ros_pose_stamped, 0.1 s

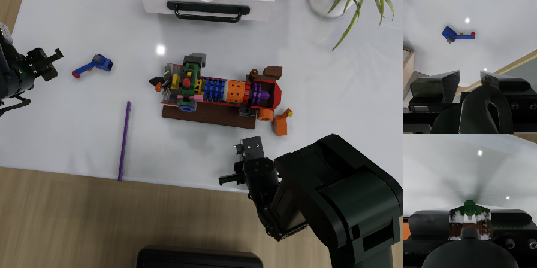R 337 -98 13, 62 17 -77, -26 97 0, 14. L 462 378 211, 55 14 -83, -46 88 -15, 35. Camera 207 12 773, 24 2 -97, 7 -100 0
right_pose: {position: {x: 0.3372, y: -0.0975, z: 0.0134}, orientation: {x: -0.122, y: 0.932, z: 0.046, w: 0.338}}
right_gripper: {position: 0.0145}
left_pose: {position: {x: 0.4617, y: 0.3776, z: 0.2112}, orientation: {x: -0.248, y: 0.923, z: -0.003, w: 0.295}}
left_gripper: {position: 0.0353}

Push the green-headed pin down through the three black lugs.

right_pose: {position: {x: 0.3368, y: -0.0977, z: 0.0191}, orientation: {x: -0.122, y: 0.932, z: 0.046, w: 0.337}}
right_gripper: {position: 0.0000}
left_pose: {position: {x: 0.4617, y: 0.3777, z: 0.2109}, orientation: {x: -0.248, y: 0.923, z: -0.003, w: 0.295}}
left_gripper: {position: 0.0360}
